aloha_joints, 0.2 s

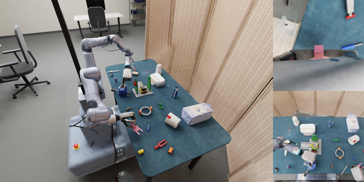R joints -2 -77 -19 -102 -91 94 -86, 211 -390 67, 23 -44 -87, 89 46 0, 15, tips -6 111 104, -24 129 132, -28 82 82, -48 88 81, -64 89 70. L joints -79 -83 17 -54 137 82 -40, 260 67 132, -28 6 -96, -33 -94 3, 29, tips -17 106 108, -2 131 135, 8 89 66, 27 85 67, 45 85 61. Camera 66 -923 873, 24 73 -65, 95 -32 -1
[-1.373, -1.449, 0.303, -0.949, 2.391, 1.428, -0.692, 0.28, -0.017, 0.106, 0.108, -0.002, 0.131, 0.135, 0.008, 0.089, 0.066, 0.027, 0.085, 0.067, 0.045, 0.085, 0.061, -0.032, -1.345, -0.330, -1.786, -1.581, 1.635, -1.508, 0.15, -0.006, 0.111, 0.104, -0.024, 0.129, 0.132, -0.028, 0.082, 0.082, -0.048, 0.088, 0.081, -0.064, 0.089, 0.070]

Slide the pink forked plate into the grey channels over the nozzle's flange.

[-1.308, -1.376, 0.298, -1.099, 2.316, 1.328, -0.646, 0.36, -0.017, 0.106, 0.107, -0.002, 0.130, 0.135, 0.008, 0.089, 0.066, 0.027, 0.085, 0.067, 0.045, 0.085, 0.061, -0.032, -1.345, -0.330, -1.786, -1.581, 1.635, -1.508, 0.00, -0.006, 0.111, 0.105, -0.024, 0.129, 0.132, -0.028, 0.082, 0.082, -0.048, 0.088, 0.081, -0.064, 0.089, 0.070]
